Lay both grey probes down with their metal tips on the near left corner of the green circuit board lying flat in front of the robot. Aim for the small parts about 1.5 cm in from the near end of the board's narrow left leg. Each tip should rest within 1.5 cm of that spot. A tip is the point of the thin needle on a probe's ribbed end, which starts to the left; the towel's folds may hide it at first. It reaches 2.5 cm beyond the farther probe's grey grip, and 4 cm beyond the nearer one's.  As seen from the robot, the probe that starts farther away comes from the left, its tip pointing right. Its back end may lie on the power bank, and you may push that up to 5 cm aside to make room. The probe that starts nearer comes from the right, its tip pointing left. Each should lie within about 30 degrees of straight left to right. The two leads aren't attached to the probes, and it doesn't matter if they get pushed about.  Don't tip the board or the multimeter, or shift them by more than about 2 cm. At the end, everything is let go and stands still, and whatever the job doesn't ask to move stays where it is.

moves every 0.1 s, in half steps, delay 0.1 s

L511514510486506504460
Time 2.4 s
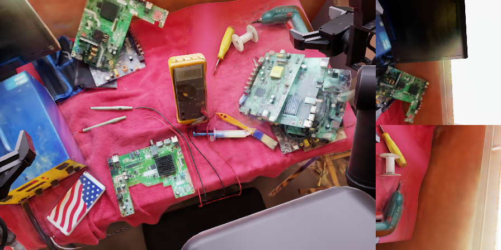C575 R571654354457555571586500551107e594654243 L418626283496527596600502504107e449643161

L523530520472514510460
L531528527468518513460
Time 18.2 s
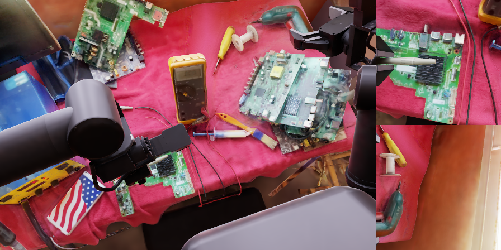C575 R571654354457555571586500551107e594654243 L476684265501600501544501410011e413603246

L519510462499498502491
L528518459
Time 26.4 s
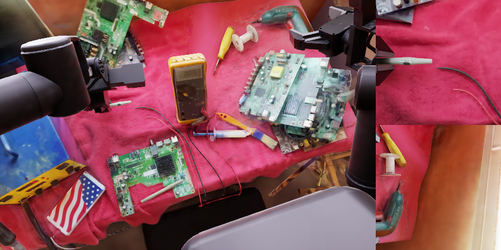C575 R571654354457555571586500551107e594654243 L447688311500600500522500402011e415584253

L513462487502462501491e491514489
L513468481503462499491e488522486
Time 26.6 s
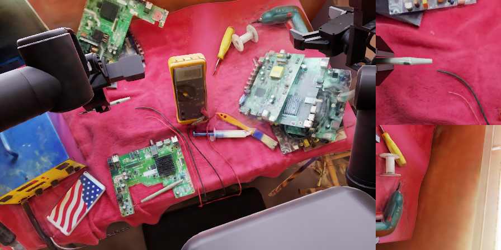C575 R571654354457555571586500551107e594654243 L447684310499600500536500407011e415584252

L516476471501464496491
L511478472501464498491
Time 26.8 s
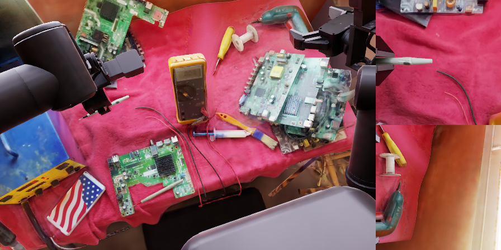C575 R571654354457555571586500551107e594654243 L448681306499600501551501414011e413587251

L512484468499462497491
L513488466501462498491
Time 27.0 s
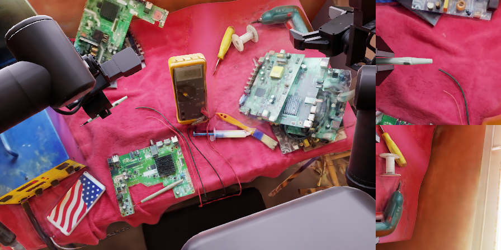C575 R571654354457555571586500551107e594654243 L449679303499600500563501422011e412591249

L511494466501462498491
L512496464499462496491e490522480
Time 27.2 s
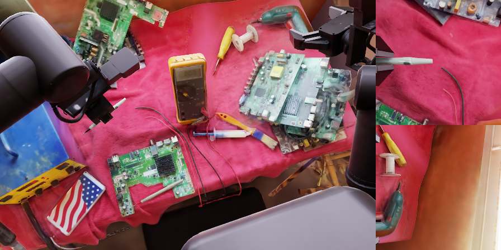C575 R571654354457555571586500551107e594654243 L450678300498600501570502429011e412594248

L510500463499460496491e482492477
L497498465500458500491
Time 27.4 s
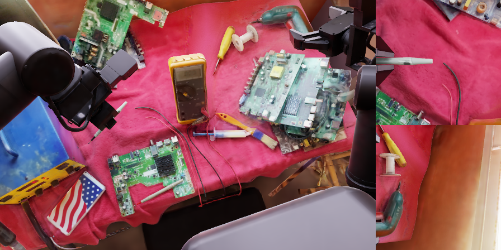C575 R571654354457555571586500551107e594654243 L452678296500600501580500439011e411597245

L495500463499460502491
L500500462499462502491
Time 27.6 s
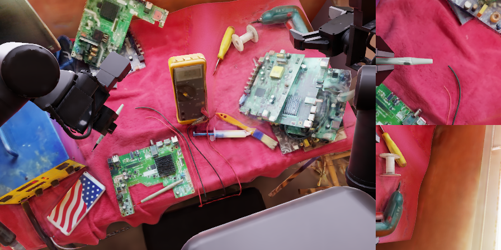C575 R571654354457555571586500551107e594654243 L452678293500600501588501453011e408596242

L503500459498464499491
L503500459498464499491
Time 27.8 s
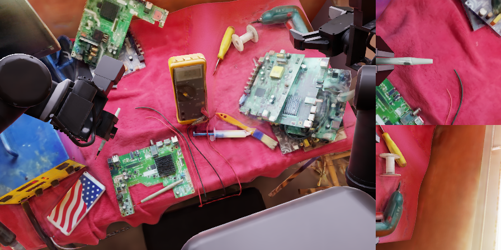C575 R571654354457555571586500551107e594654243 L453678289499600501594501466011e406595238

L503500459500462500491
L505502458500462500491
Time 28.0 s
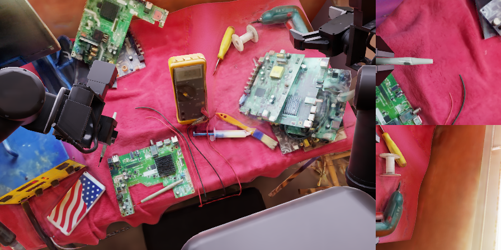C575 R571654354457555571586500551107e594654243 L453678286499600501598501479011e403595234

L504504455498464499491
L504504455499464497491
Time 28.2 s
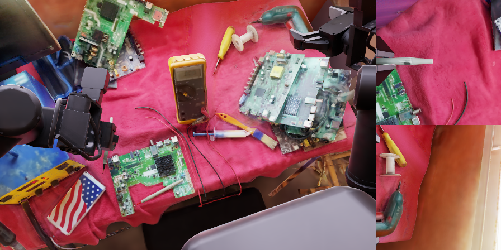C575 R571654354457555571586500551107e594654243 L453678282499600501600501494011e401596228

L502504456499462497491
L502502456498462499491
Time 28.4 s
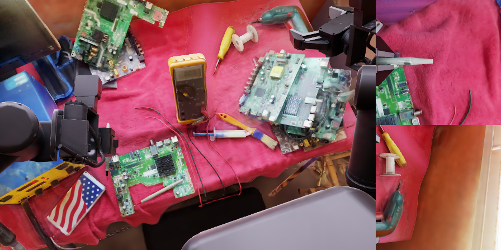C575 R571654354457555571586500551107e594654243 L453678278499600501600501508011e399596223

L502502454498464499491
L504504455499464497491
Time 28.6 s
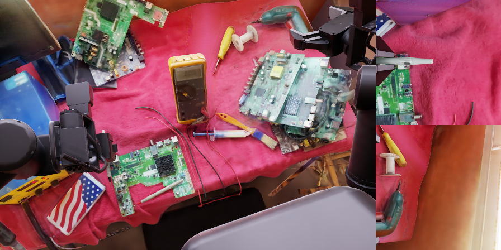C575 R571654354457555571586500551107e594654243 L453678274499600501598501522011e398596218

L502506456498462499491
L500504456498462499491
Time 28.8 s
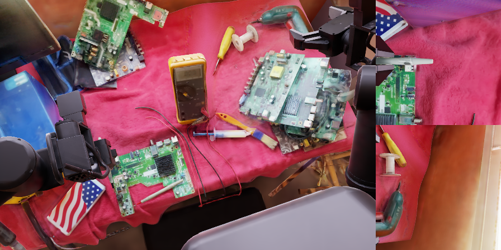C575 R571654354457555571586500551107e594654243 L453679269499600501592501539011e397596211

L500504456498464499491
L498506455500464500491
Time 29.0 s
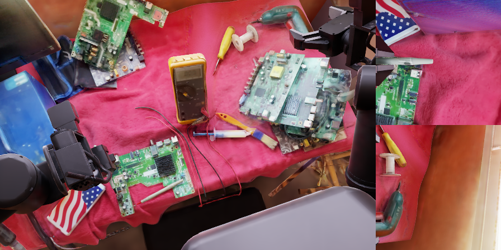C575 R571654354457555571586500551107e594654243 L453679266499600501587500549011e397596208

L498506455500464500491
L500506456499462497491
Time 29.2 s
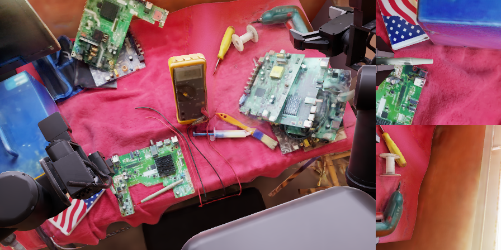C575 R571654354457555571586500551107e594654243 L452679262499600501580501560011e396596204

L499506458499462497491
L497506457498464499491
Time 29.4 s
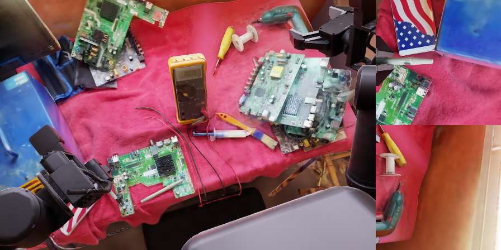C575 R571654354457555571586500551107e594654243 L451680257499600501568500574011e396595199

L497506457498464499491
L499506458499462497491
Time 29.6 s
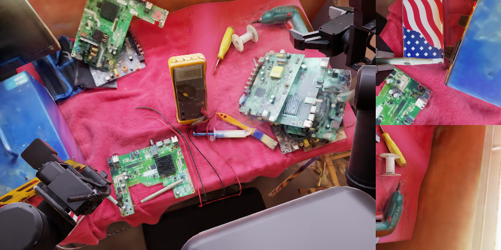C575 R571654354457555571586500551107e594654243 L451680254499600501560500580011e396595196

L499506458499462497491
L499506458500464500491
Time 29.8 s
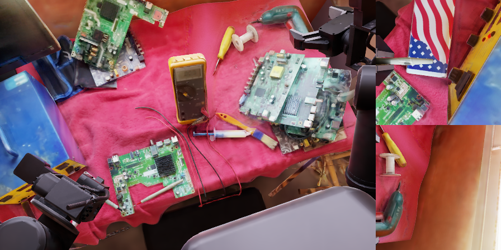C575 R571654354457555571586500551107e594654243 L450681250499600500544500590011e396594193

L499508458500464500491
L500510456499464497491
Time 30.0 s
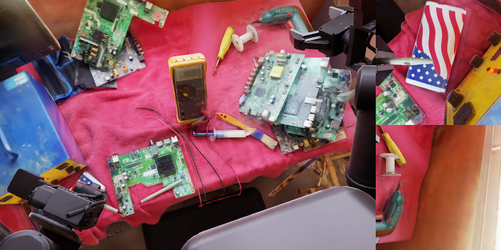C575 R571654354457555571586500551107e594654243 L449682246499600501531499595011e397594191

L497510457498462499491
L497510457498462499491
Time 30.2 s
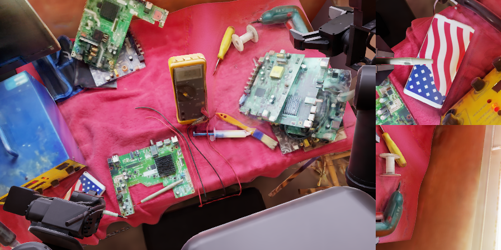C575 R571654354457555571586500551107e594654243 L448683242499600501517499599011e397595190

L504512461499466497491
L502514467497472497491
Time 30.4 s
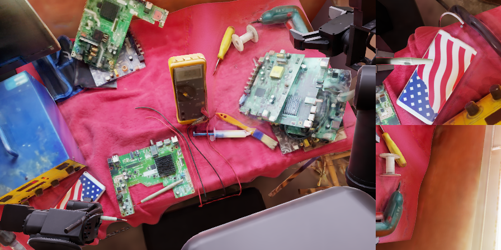C575 R571654354457555571586500551107e594654243 L448683239499600501507499600011e397595190

L504512476498478499491
L501512485500484500491
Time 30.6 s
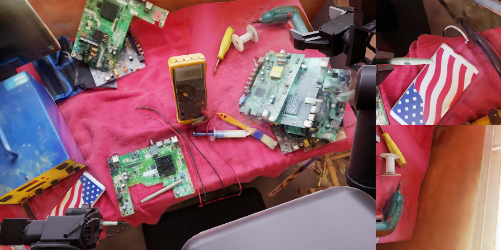C575 R571654354457555571586500551107e594654243 L448685236499600500497500600011e397596190

L506514489499488497491
L501510496500488500491
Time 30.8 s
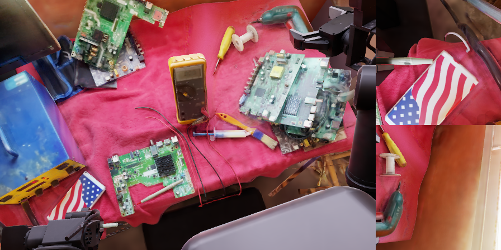C575 R571654354457555571586500551107e594654243 L448687234500600500490500599011e397598191

L501508498500490500491
L501510496500492500491
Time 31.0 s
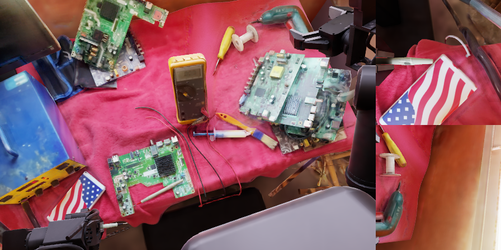C575 R571654354457555571586500551107e594654243 L448688234499600499486500599011e397599192

L501510498502492501491
L501510498501492498491e504512495
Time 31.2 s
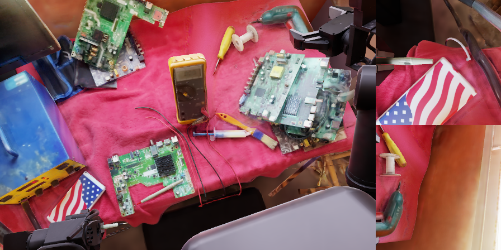C575 R571654354457555571586500551107e594654243 L448689233499600500483500599011e398600192

L500504500e502508492
hold
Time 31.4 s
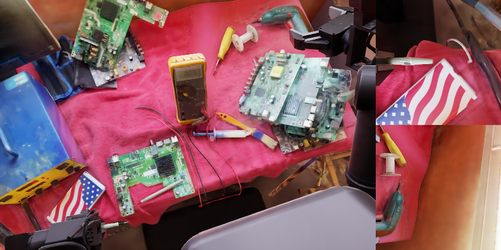C575 R571654354457555571586500551107e594654243 L448689234500600500481500598011e398600192

hold
hold
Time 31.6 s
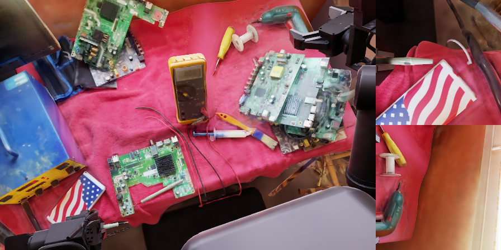C575 R571654354457555571586500551107e594654243 L448689233500600500481500598011e398600192

hold
L500512500
L500526500
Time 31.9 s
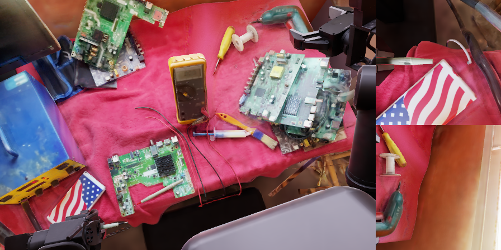C575 R571654354457555571586500551107e594654243 L448690233500600500481500598011e398600192

L499528508
L498526512
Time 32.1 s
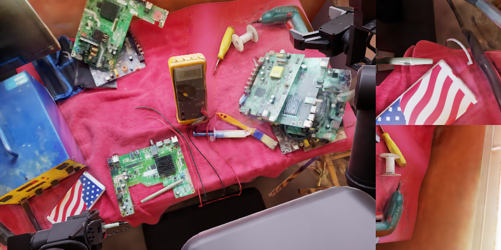C575 R571654354457555571586500551107e594654243 L448692233500600500481500598010e398601192

L496514511
L495504515
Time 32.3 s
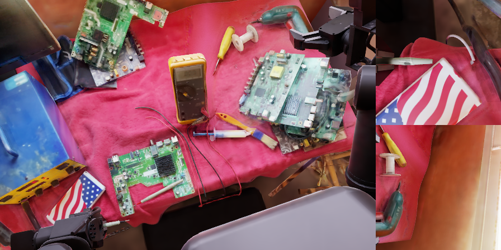C575 R571654354457555571586500551107e594654243 L447695235500600500481500598010e398602193

L496500520
L495500522502502501491e503510499
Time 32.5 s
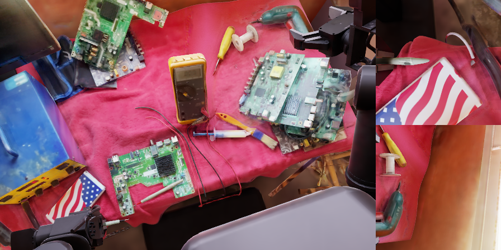C575 R571654354457555571586500551107e594654243 L447695236500600499481501598011e398603193

L496500518e504510495
L497502510
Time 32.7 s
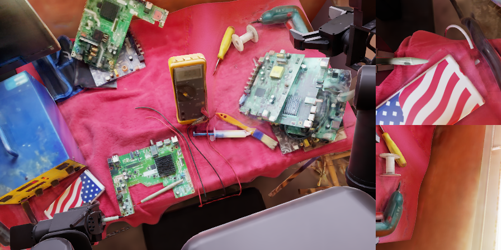C575 R571654354457555571586500551107e594654243 L446695238500600500482500598011e398603193

L498502512
L498500514
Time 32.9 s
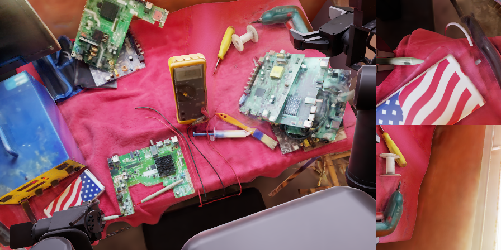C575 R571654354457555571586500551107e594654243 L446695238500600499482500598011e399604193

L499502510
L500504506
